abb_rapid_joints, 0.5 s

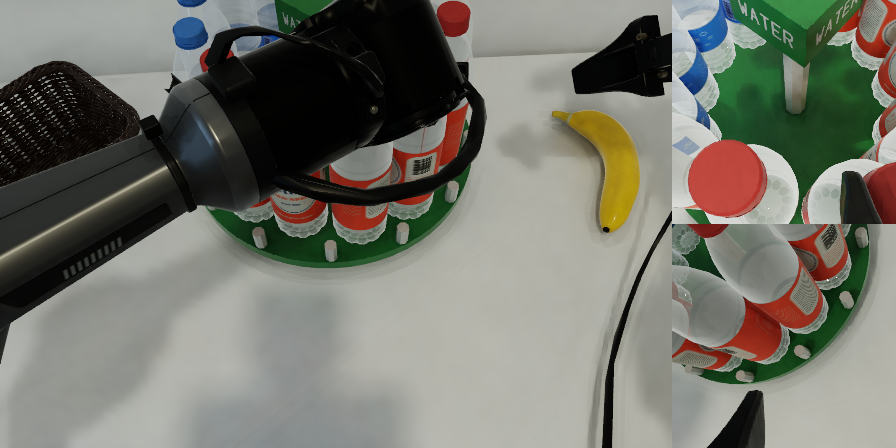R joints -13 84 -69 43 67 -46, 349 -225 251, 43 52 -73, 43 -83 -34, 100. L joints -60 103 -96 40 68 -66, 341 -1 254, 68 1 -74, 0 -100 -2, 30. Camera -8 10 587, 54 3 -84, -1 -100 -4
T_ROB_R: MoveAbsJ [-12.6,83.7,-69.2,42.6,67.1,-45.8], vmax, fine, tool0;
T_ROB_R: g_MoveTo 99.8;
T_ROB_L: MoveAbsJ [-60.3,103.3,-95.8,39.9,68.1,-65.6], vmax, fine, tool0;
T_ROB_L: g_MoveTo 30.3;

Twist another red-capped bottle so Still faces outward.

T_ROB_L: MoveAbsJ [-58.7,101.4,-97.9,38.2,64.3,-55.6], vmax, fine, tool0;
T_ROB_L: g_MoveTo 19.3;
